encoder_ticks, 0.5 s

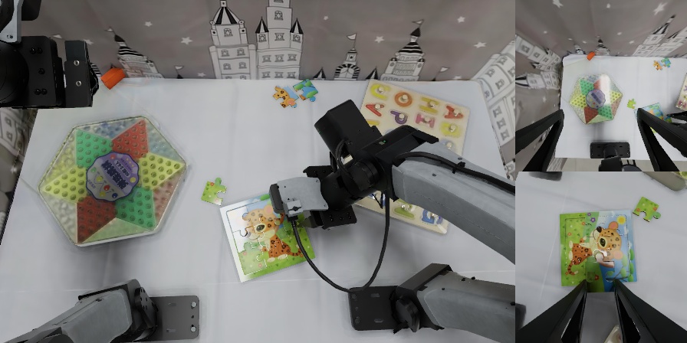R joints 29 78 40 -44 -28 -72, 162 -54 59, -12 47 -88, 98 22 -1, 38. L joints 12 76 98 -84 6 10, 271 271 314, 47 0 -88, 0 -100 0, 98. Camera 10 38 684, 35 -3 -94, -4 -100 1
2375,2937,2505,1546,1734,1230,38,2185,2911,3160,1092,2113,2167,98

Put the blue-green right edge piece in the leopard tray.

2384,2951,2452,1642,1711,1208,34,2185,2911,3160,1092,2113,2167,98
